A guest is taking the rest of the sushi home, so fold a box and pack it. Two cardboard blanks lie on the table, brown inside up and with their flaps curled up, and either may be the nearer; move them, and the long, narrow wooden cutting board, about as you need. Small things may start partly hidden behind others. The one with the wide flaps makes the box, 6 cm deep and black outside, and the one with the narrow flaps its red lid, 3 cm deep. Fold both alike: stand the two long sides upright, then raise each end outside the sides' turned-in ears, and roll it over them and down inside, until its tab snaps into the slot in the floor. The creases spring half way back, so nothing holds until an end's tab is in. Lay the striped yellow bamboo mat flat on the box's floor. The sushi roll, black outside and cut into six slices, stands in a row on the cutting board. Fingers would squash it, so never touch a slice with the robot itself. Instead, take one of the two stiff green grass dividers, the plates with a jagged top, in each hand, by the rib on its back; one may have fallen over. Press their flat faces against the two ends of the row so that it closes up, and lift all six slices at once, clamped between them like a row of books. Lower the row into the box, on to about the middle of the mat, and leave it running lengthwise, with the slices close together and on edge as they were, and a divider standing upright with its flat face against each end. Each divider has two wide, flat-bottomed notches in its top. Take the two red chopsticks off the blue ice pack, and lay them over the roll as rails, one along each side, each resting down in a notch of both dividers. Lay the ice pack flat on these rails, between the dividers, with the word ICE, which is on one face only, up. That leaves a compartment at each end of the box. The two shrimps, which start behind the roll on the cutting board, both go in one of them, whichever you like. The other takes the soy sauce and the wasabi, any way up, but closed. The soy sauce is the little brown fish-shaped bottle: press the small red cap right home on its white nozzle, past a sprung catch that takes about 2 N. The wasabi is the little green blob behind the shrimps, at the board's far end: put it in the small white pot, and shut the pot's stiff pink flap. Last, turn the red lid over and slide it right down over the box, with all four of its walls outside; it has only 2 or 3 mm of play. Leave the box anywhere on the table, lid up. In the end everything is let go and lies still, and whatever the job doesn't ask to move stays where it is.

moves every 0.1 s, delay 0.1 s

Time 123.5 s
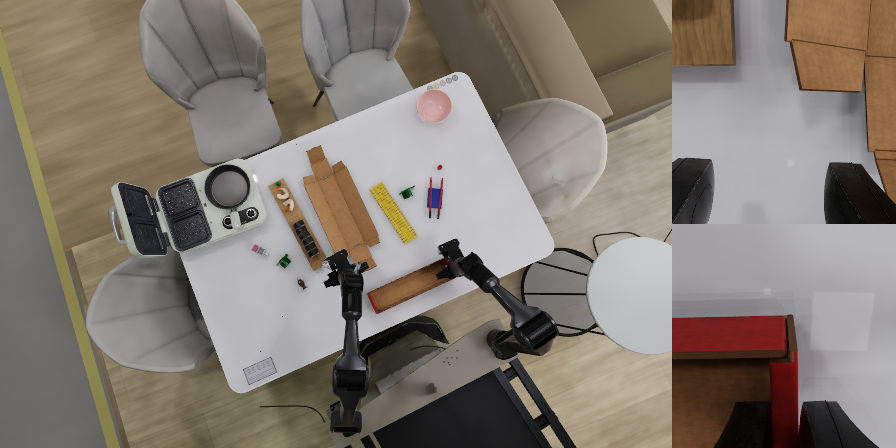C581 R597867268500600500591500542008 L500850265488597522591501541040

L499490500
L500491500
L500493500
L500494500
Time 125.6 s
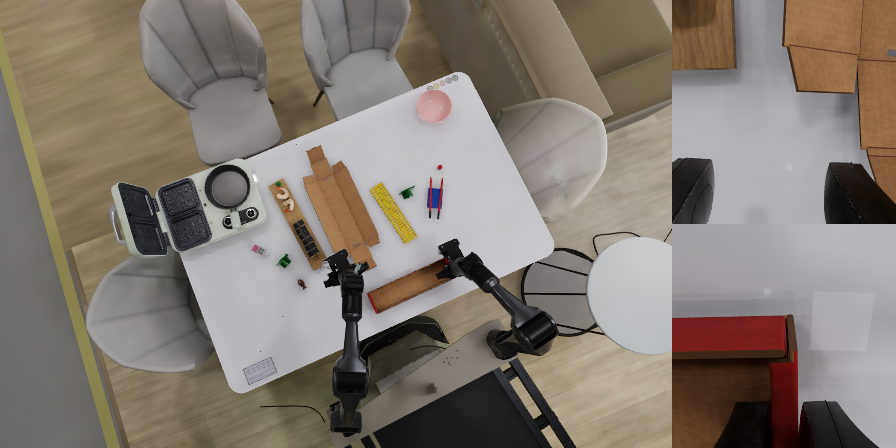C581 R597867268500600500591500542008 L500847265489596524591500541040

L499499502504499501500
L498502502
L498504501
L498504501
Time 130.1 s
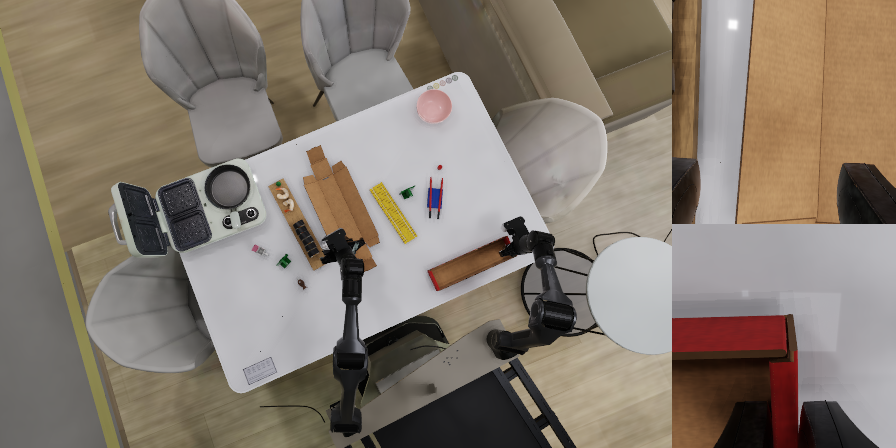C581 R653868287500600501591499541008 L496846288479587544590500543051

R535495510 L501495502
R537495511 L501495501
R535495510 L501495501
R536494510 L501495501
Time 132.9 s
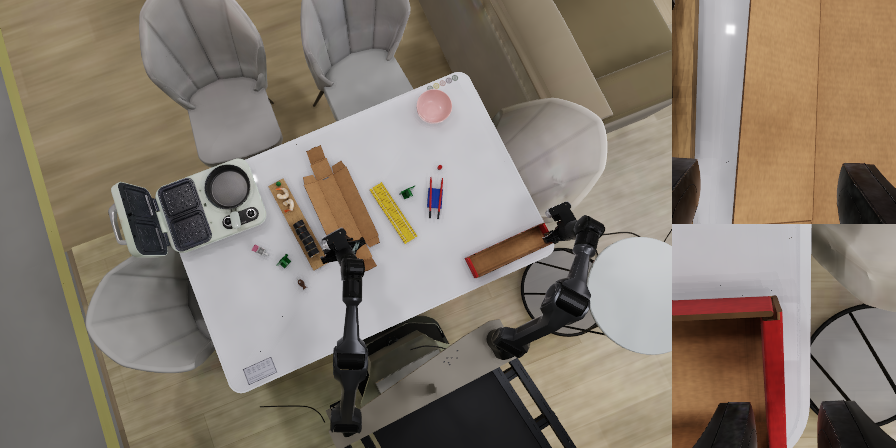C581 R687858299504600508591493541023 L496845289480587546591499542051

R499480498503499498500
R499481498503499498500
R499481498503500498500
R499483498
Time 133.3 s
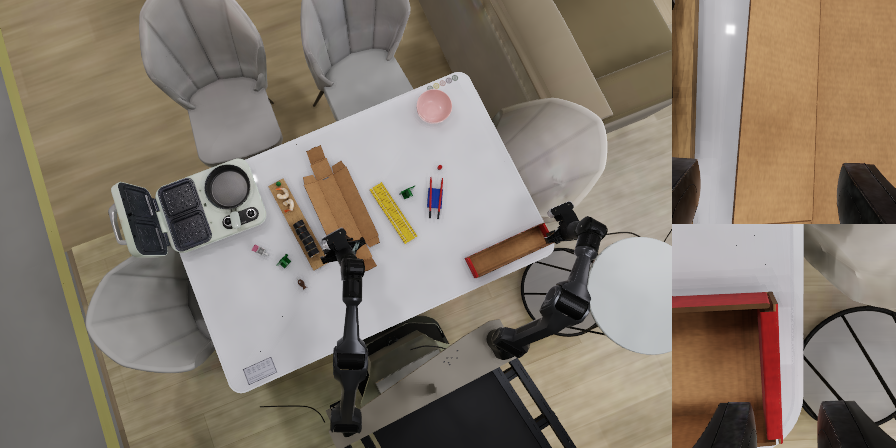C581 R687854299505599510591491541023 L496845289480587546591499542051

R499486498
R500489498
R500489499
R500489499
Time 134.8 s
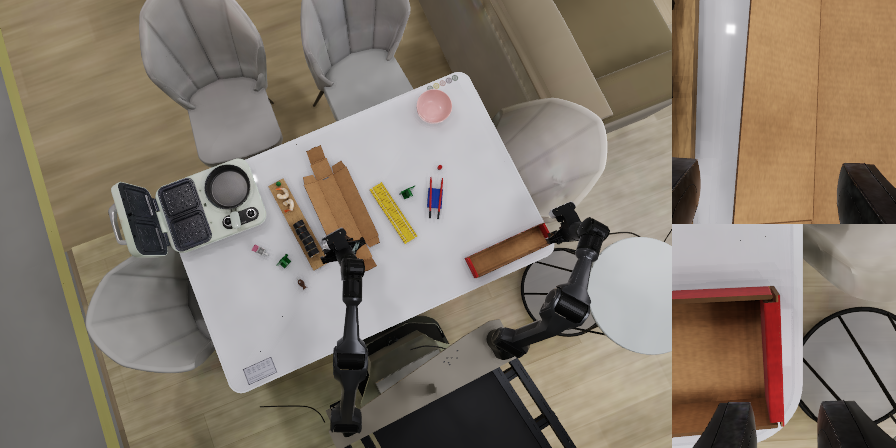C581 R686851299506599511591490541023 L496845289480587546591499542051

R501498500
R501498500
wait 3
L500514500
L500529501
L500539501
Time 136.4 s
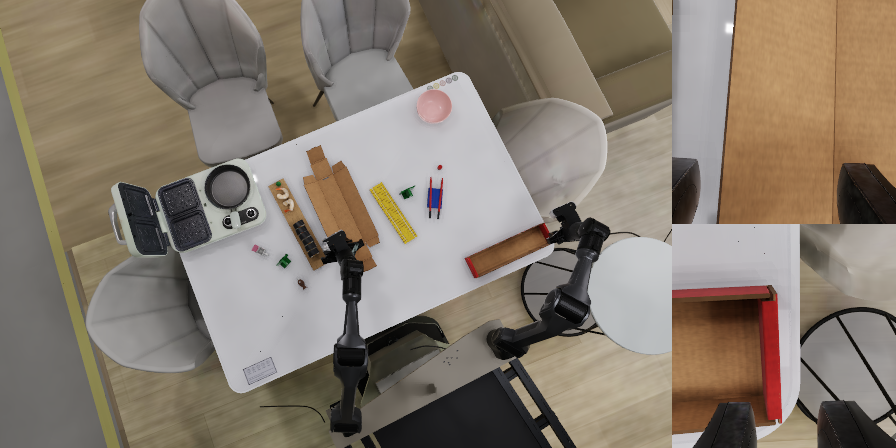C581 R687851299506599512591489541023 L496860289479586546591500542051

L501516499
L501518499
L500518499
L500516499
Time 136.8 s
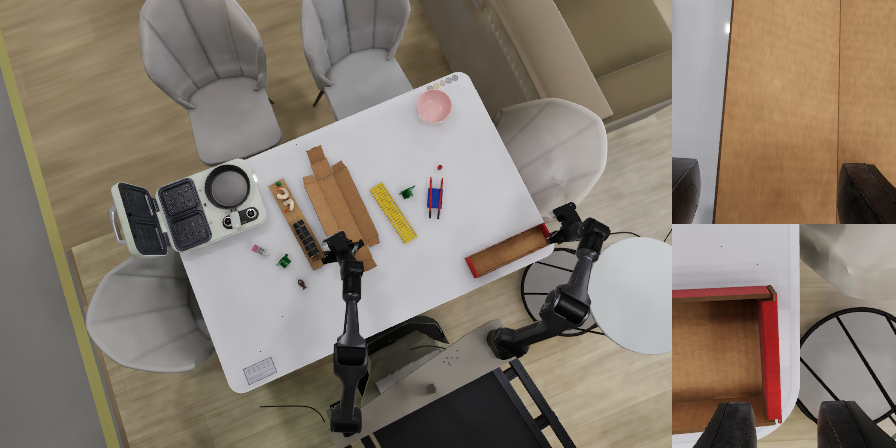C581 R687851299506599512591489541023 L496863289479586546591500542051

L501512499
L501509498
L500508498
L500508498
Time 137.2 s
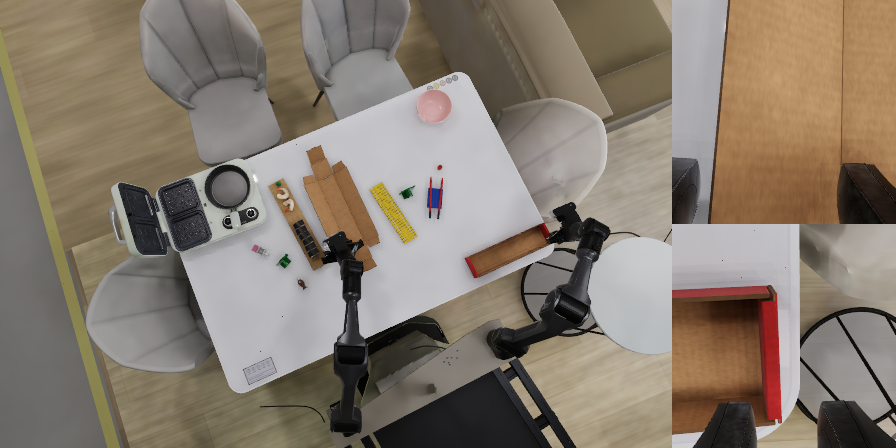C581 R687851299506599512591489541023 L496865290479586546591500542051

L500507499
L500507499
L501507499
L500507498
L500507499
L500507499
L500507498
L500507499
L500507499
R489491496502499499500 L500509499
R478482491503499498500 L500511499
R469477487504498498500 L500513499
R463484486504494498505 L500512498
R459492485504491499505 L500512498
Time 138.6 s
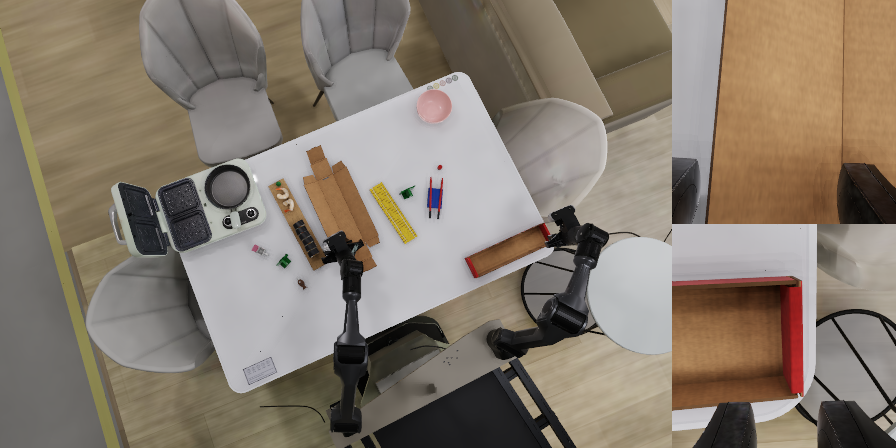C581 R681843295508598515590486541024 L496866290479586546591500542051

R461499486504489499500 L500510498
R461503487504487498506 L500509498
R459505488504484498506 L500509498
R459507489504483499500 L500509498
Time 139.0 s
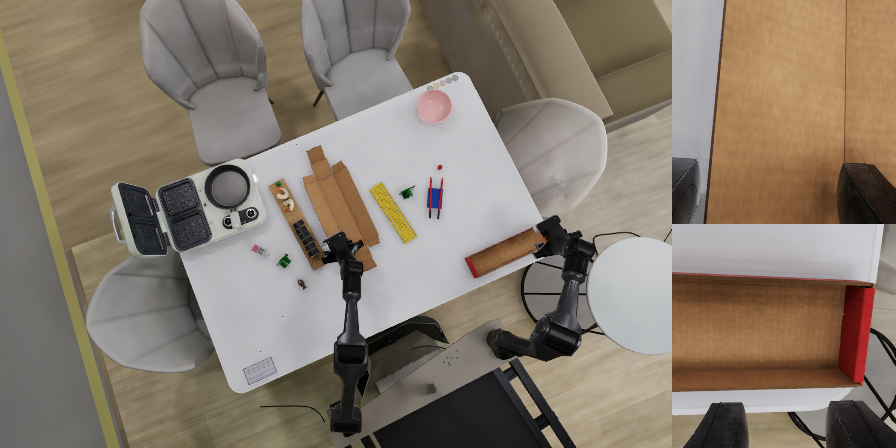C581 R668840288509597521585482550030 L496866290479586546591500542051

R459508489503483499506 L500508498499500499493
R458509488503483499506 L500508498499500499493
R458509488503483499500 L499508498
R458510488503483499506 L499508497499500499491
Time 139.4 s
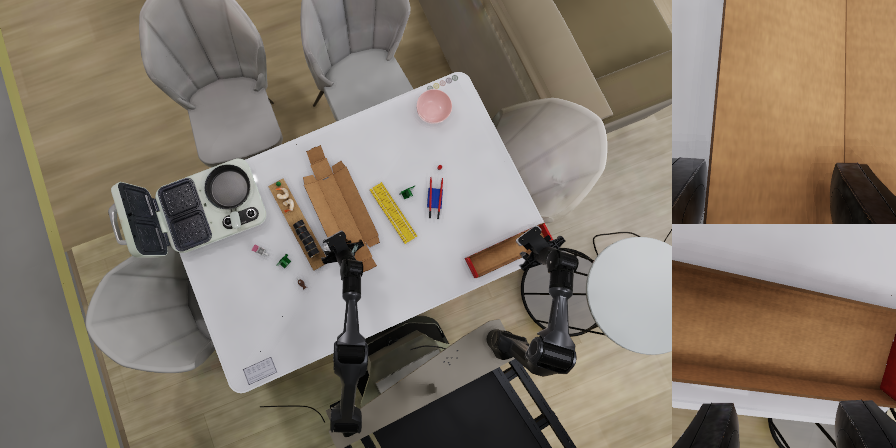C581 R657839283507596526576478561037 L496867290479586546591500542045

R458510489503483499505 L498508497499500499491
R459510489503483499500 L498508497499499499495
R460510489503483498506 L498509496498499499490
R459510488503484498506 L499508496498499499490
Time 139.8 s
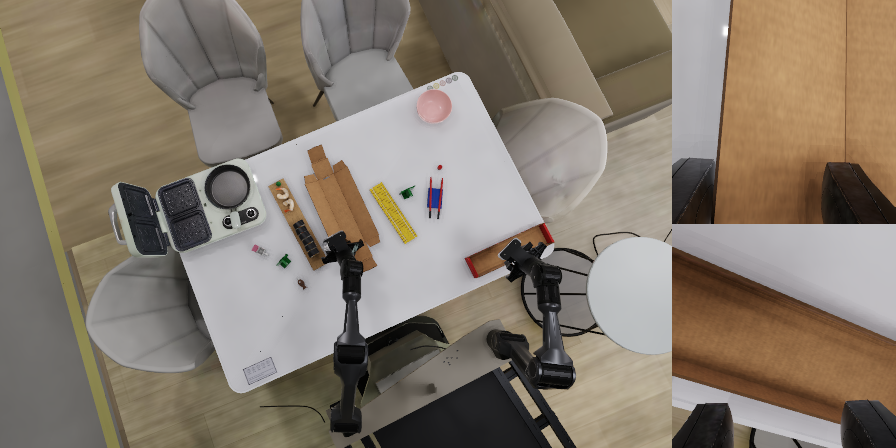C581 R641839277502595532561474575043 L496866290479585548591499541037

R460510488503485498500 L498508495498499499493
R459510489503485499506 L498510495497499499490
R459510489502485499506 L498509495497499499490
R459510489502485498500 L499509494497499500493
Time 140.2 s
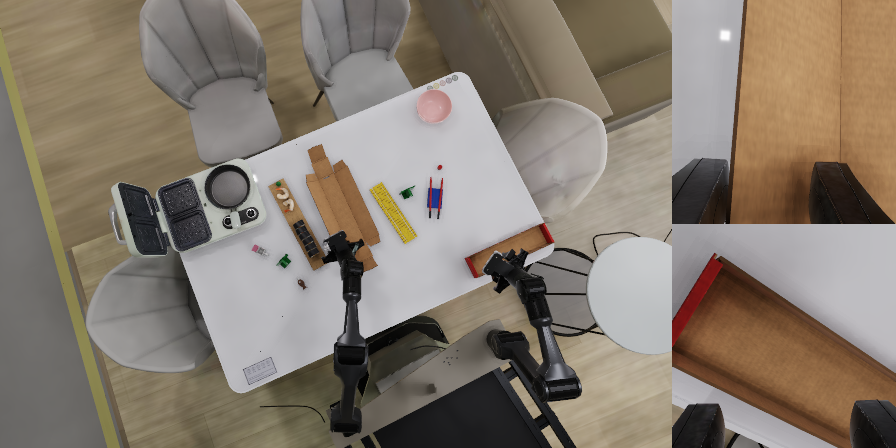C581 R630838271499593536548469582049 L496864291479585549591498541028

R458510489502485498506 L499510494496499500491
R458510489503485498506 L499509494496499500491
R457510489503485498500 L499509494495499500493
R456510489503484498506 L500510493495499500490
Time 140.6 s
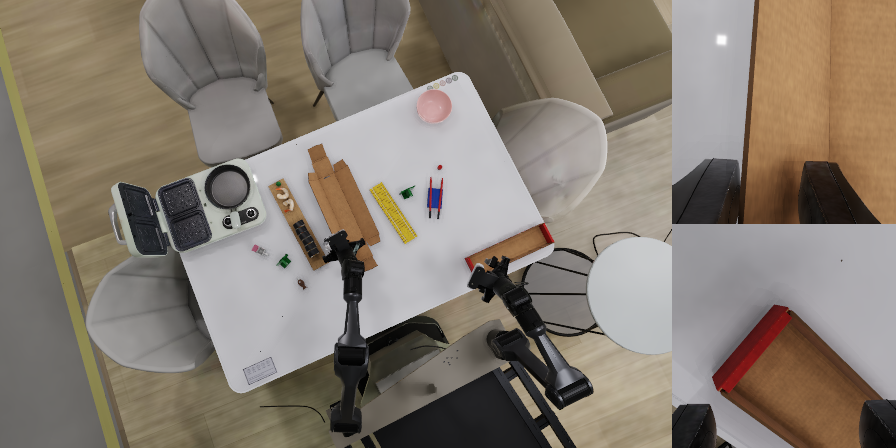C581 R615838265493592539531465588057 L497862291480584550591498541020

R455510488503484497506 L500510494495499500491
R455510488503484497500 L501510494495499500493
R455510487503484497506 L502510494494499500492
R455511487503484496506 L503509495495499500493
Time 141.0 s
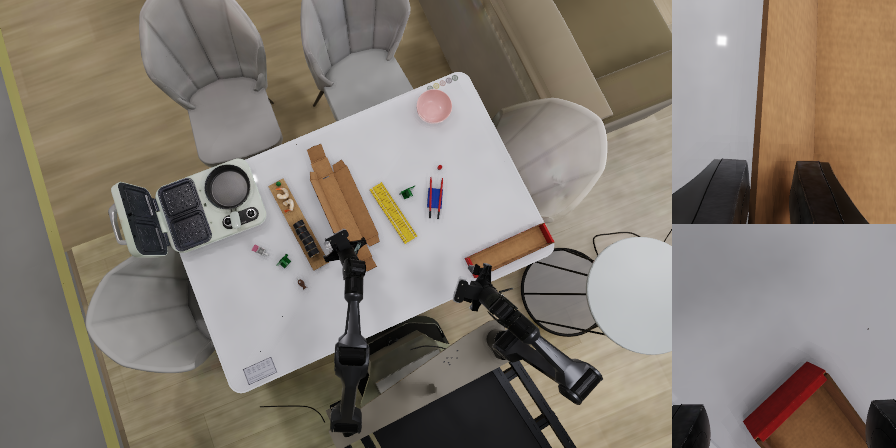C581 R602838259486590542516460590063 L498860292480584550591498541012

R454512487503484496500 L504510495495499499500
R453510487504483496506 L505512496495499499500
R451509487504483496505 L507511497495499499500
R451508487505483496500 L508512498496499499500
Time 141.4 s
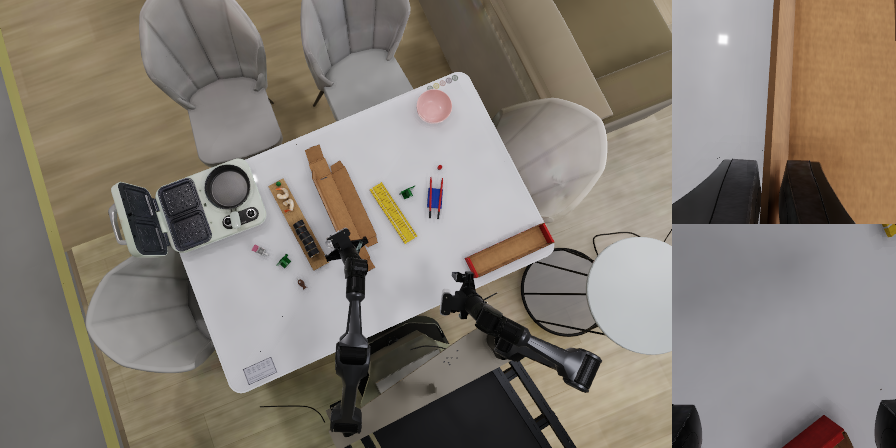C581 R591838253482589542502458591070 L499859292479584549591498541006

R450508486505482497506 L510512498496499499494
R450508485505482497506 L511511499496499499495
R453508486505483497500 L510511498496499499500
R463508491504487497500 L507512497496499499500
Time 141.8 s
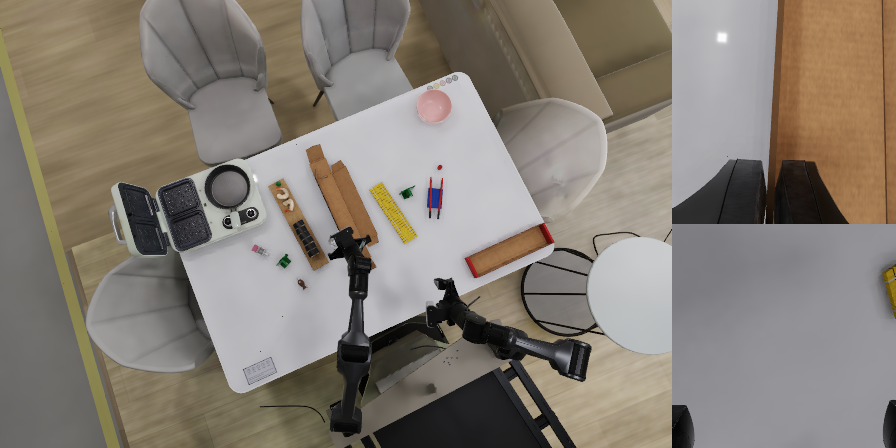C581 R576838247476588542485454588077 L502859294479585549591498541003

R468508492504489497506 L504513496496499500500
R471508493504489497506 L503513495496500500498
R472508493504489497500 L502513495496500500498
R474508494504490497500 L502513495496500500498
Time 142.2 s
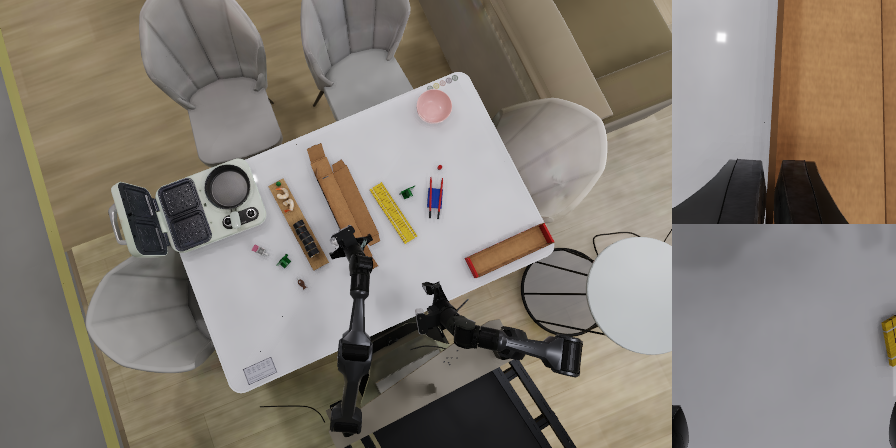C581 R569838244473587541476452585082 L503858294479585549591498542002

R477508495504491498500 L502513495496500500498
R479508495503492498500 L502513495496500500498
R480508496503492498500 L502513495496500500498
R481508496503492498500 L502513495496500500498
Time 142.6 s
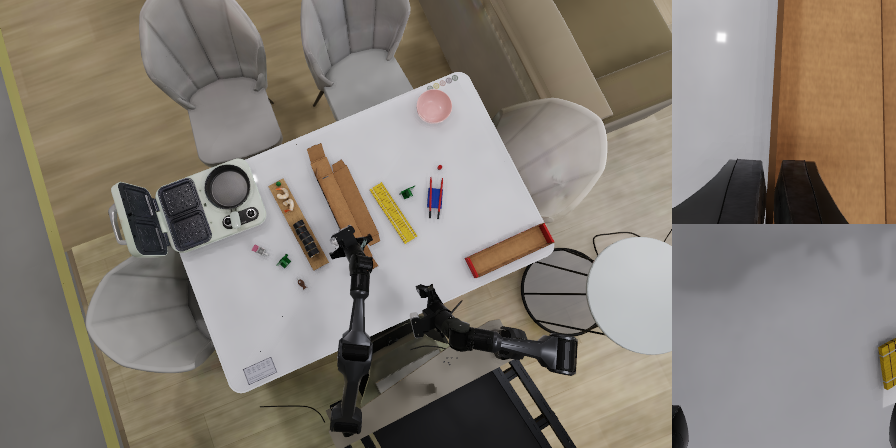C581 R565838242471587541472451583082 L503858294479585549591498542002

R481508496503492498500 L502512495496500500498
R482508496503492498500 L502510495497500500498
R484508498503493498500 L501509495497500500498
R487508499503494498500 L501509495497500500498
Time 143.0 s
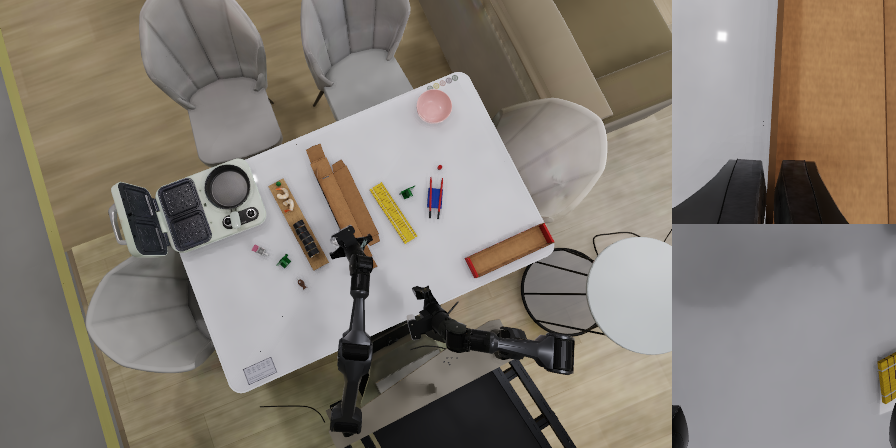C581 R562838241470587540470451582082 L503859294479585549591498542003

R489508499503494498500 L501509495497500500498
R489508499503494498500 L501509495497500500498
R489508499503495498500 L501509495497500500498
R489508500503495498500 L501508495497500500498
R490508500503495498500 L501508495
R490508500503495498500 L501507496
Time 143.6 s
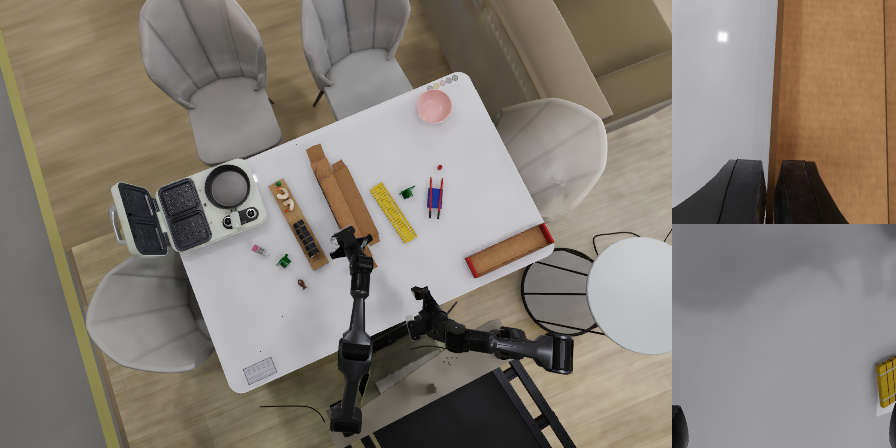C581 R561838241470586541469451581082 L503859294479585549591499542003

R490508500503495498500 L501507496
R490508499503495498500 L501507496
R490508499502495498500 L501507496
R490508499502495498500 L501507496
R490508500502496498500 L501507496
R490508500502496498500 L501506497
R490508500502496498500 L501505497
R491508499502496498500 L501505497
R491509499502496498500 L501505497
R491509499502496498500 L501506497
R491509499502496498500 L501506497
R491509499502495498500 L501505498
R491509499502495498500 L501505497
R493507500502496498500 L501505497
R494505500502497498500 L501505497
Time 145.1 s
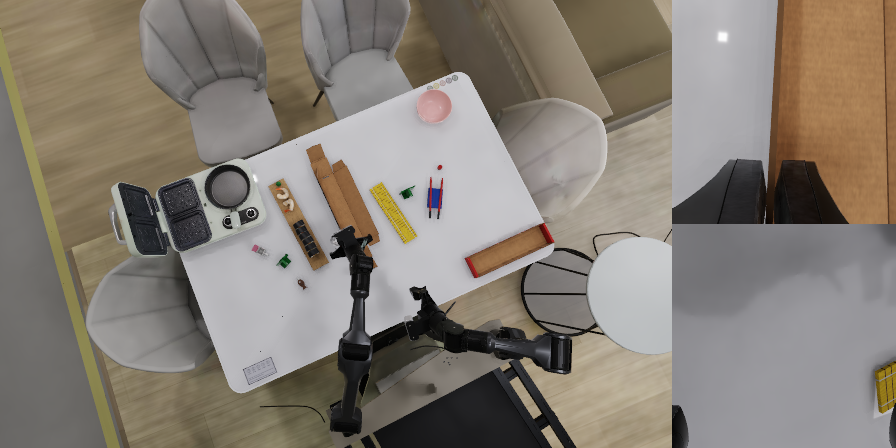C581 R560839241470586541467451581082 L503859294479585549591499542003

R494505500502497499500 L501505497
R494505500502497499500 L501505497
R494505500502497499500 L501505497
R495505500502497499500 L501505498
R495505500502497499500 L501505498
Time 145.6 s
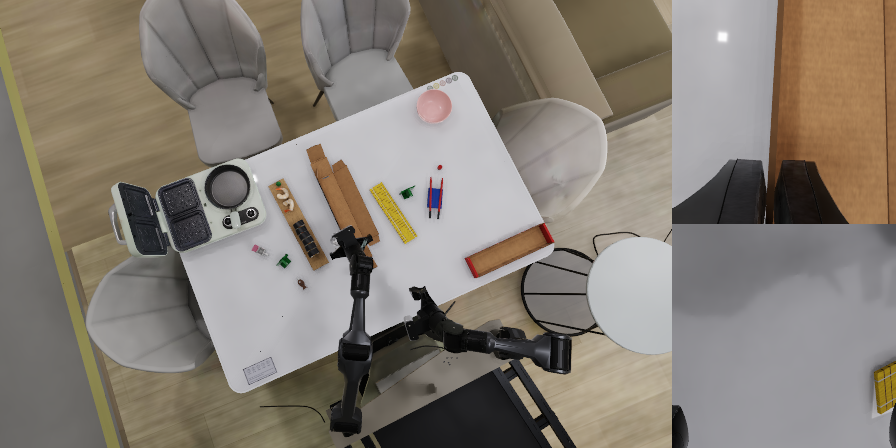C581 R560839241470586541467450580082 L503859294479585549591499542003

R495505500502497499500 L501505498
R495505499502497498500 L501505498
R495505499501497498500 L501505498
R495505499501497499500 L500504498
R495505500501497499500 L501504498
R495505500501498499500 L501505498
R495505500501497499500 L500503494498502499498
R495505500501497499500 L498501489497503499498
R495506500501497499500 L496501482496507499498
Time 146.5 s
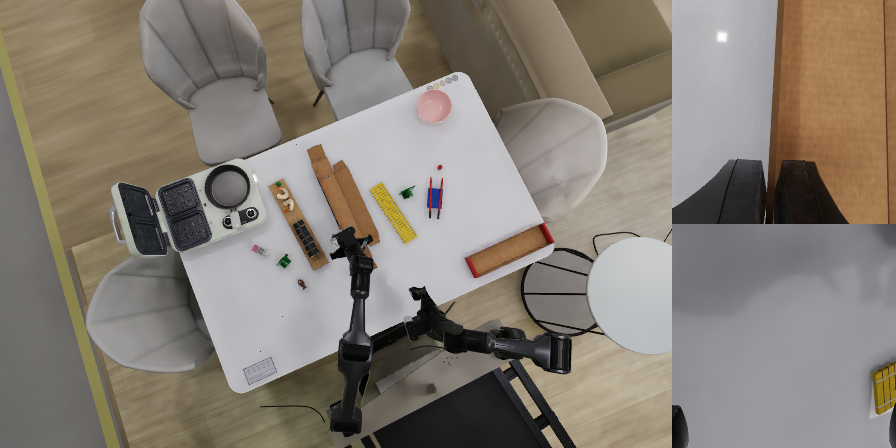C581 R560839241470586541467450580082 L503859293480585548592499540002

R495505500501498499500 L493502477495509499498
R495505500501498499500 L489502471494511498498
R495506500501498499500 L486502467494513498498
R496506500501498498500 L484503465493514499498
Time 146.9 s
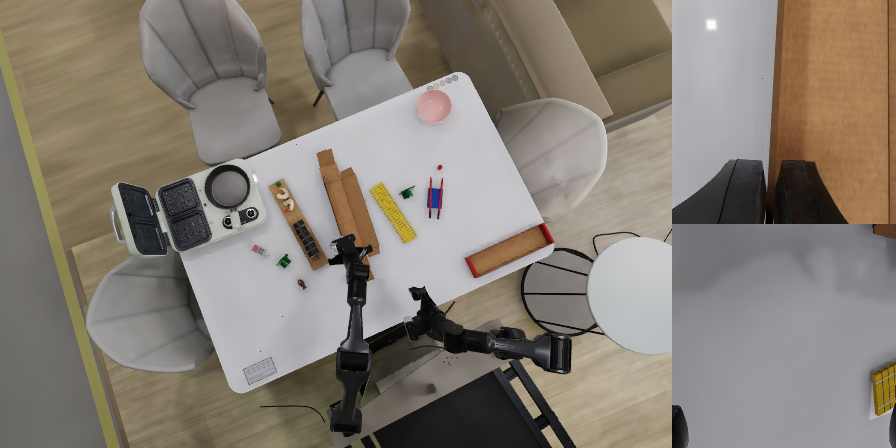C581 R560839241469586541466450580082 L503859285486588546596500529002

R496505500501498498500 L484503466493514499498
R496505500501498499500 L484503467493514499498
R496505500 L484503467494514499498
R496506500 L484504467494515499498
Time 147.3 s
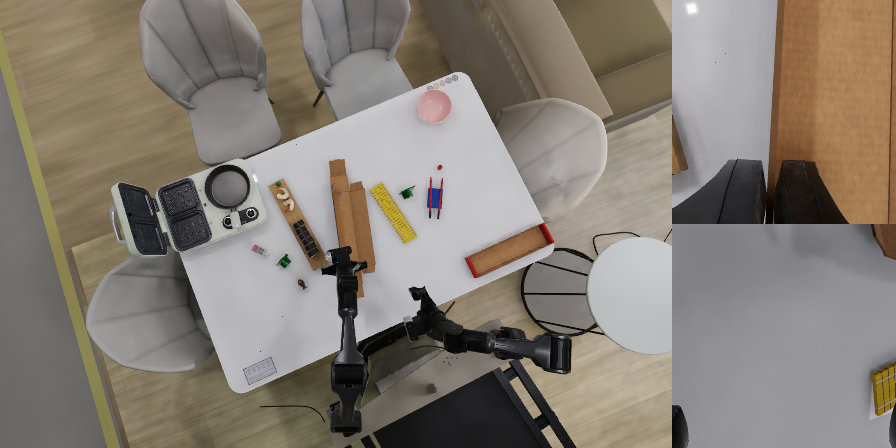C581 R560839241469586541466450580082 L500860274495591541599500512002

R496506500501498498500 L484504467494515500498
R496505500501497498500 L484504468493515500498
R496505500501497498500 L483504468493515500498
R496505500 L483504468493515501498
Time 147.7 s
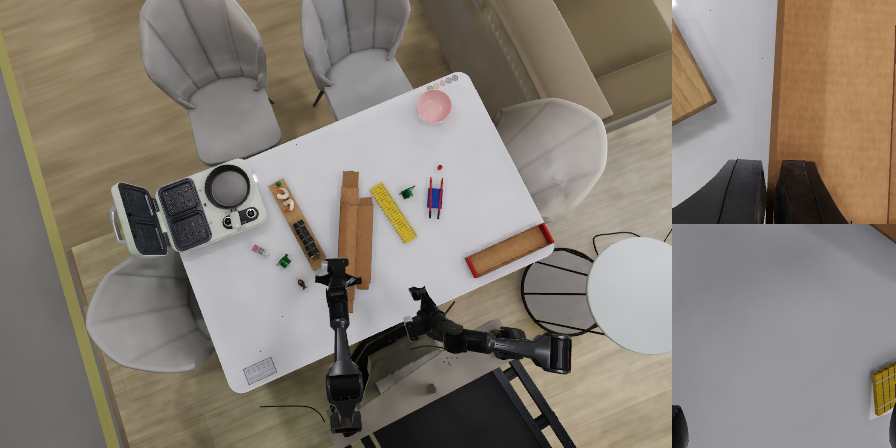C581 R560839241469586541466450580082 L496860264502593537600500493002

R496505500 L483504467493516501498
R496505500 L484504468493515501498
R496504500 L484504468492516501498
R496502500 L485504469493516501498
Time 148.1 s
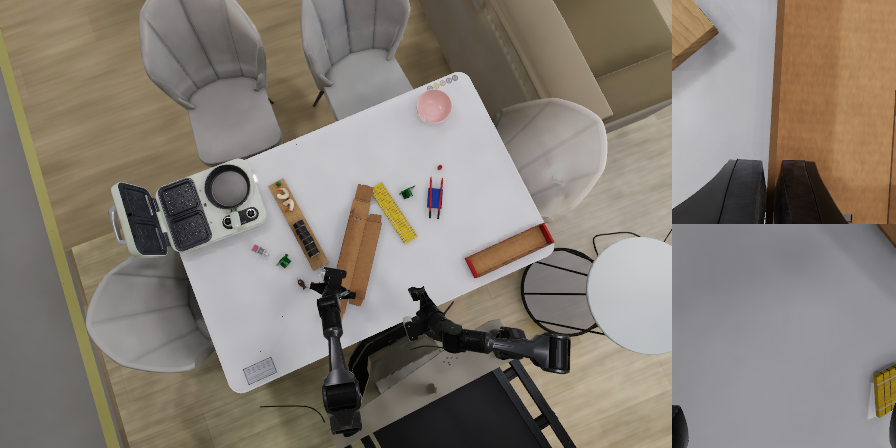C581 R560840241470586541465450579082 L493860255506595532597501477002

R497501500 L485504470494516501498
L487504471495516500498
L488504473496516500498
L489504475497516500498
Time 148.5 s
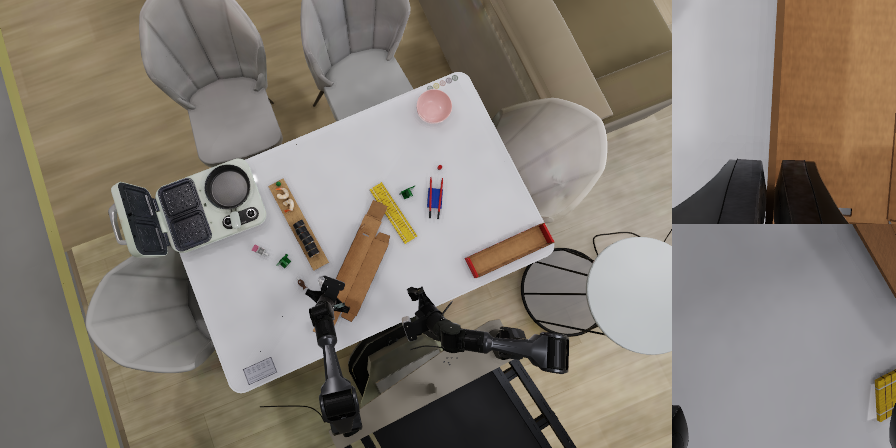C581 R559840241470586541464451579082 L490860245510596525590502456002

L491504477497516500498
L494504481498516499498
L496504483498516499498
L499504487498516499498
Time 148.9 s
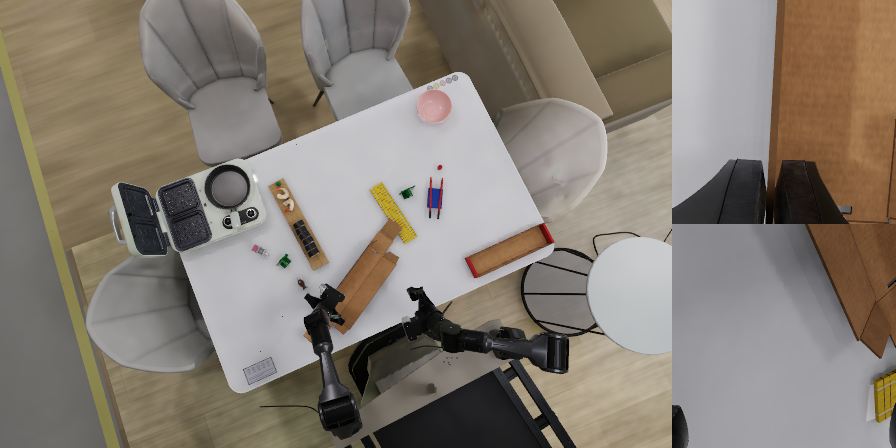C581 R559840241470586541464450579082 L488860238514597521579502438003

L502504490498515499498
L509504496498514498498
L515504500498514498498
L524504509498514498498
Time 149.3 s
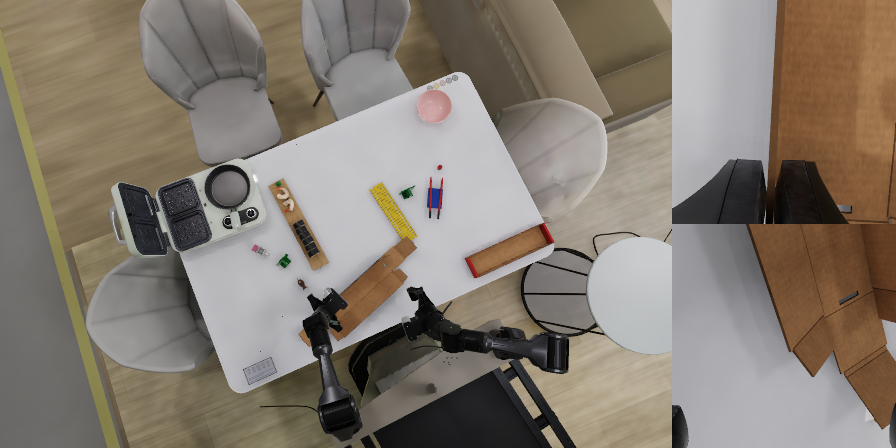C581 R559840241470586541464450579082 L490860235517597518566503424003

L532503517498514498498
L527503518499510498498
L523503519499508498498
L519503520500506499498
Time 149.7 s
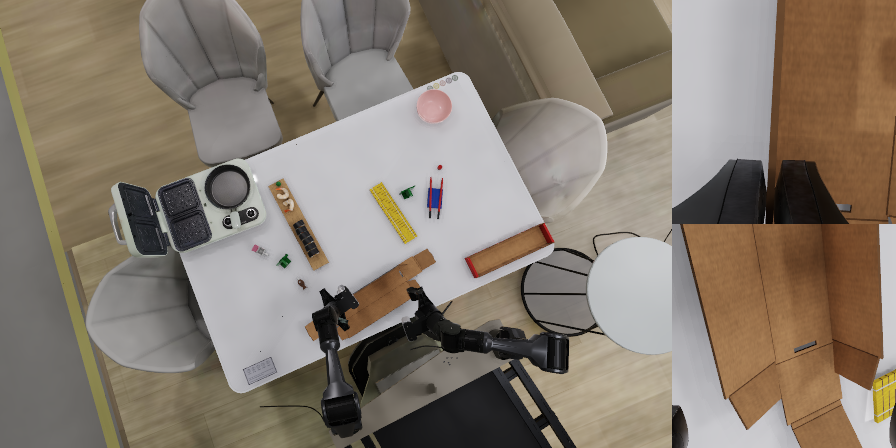C581 R559840241470586541464450579082 L499860237520597513552501415003

L518503520500505499498
L512503517
L509502515500501499498
L508502515500501499498
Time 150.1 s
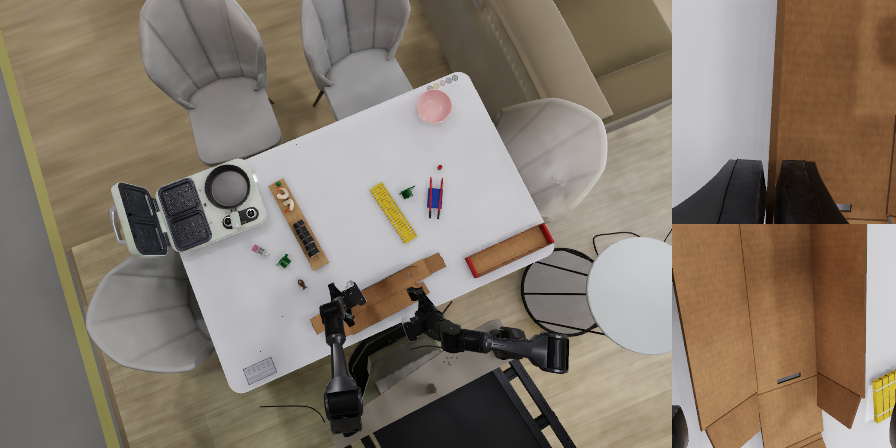C581 R559840241470586541464450579082 L505860241521597511546500411003

L508503515
L507503514501500499498
L506502513
L506502513501500499498
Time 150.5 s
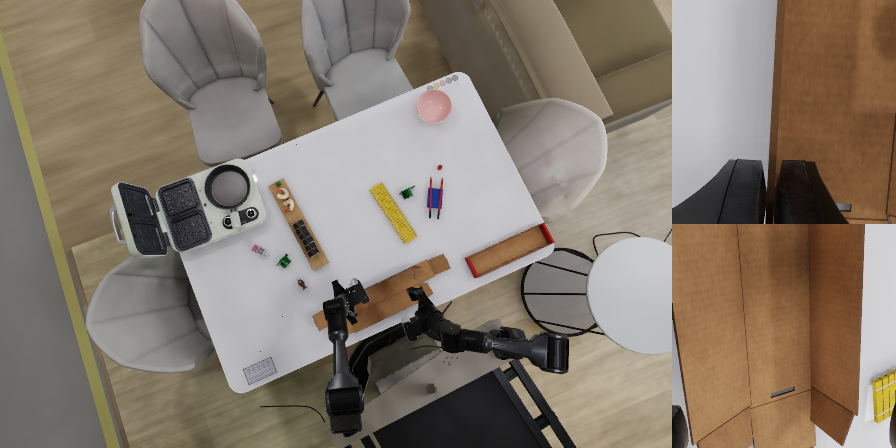C581 R559840241470586541464450579082 L507860242522597510542500409003

L507503514
L505502513501500499498
L503502511
L501502510
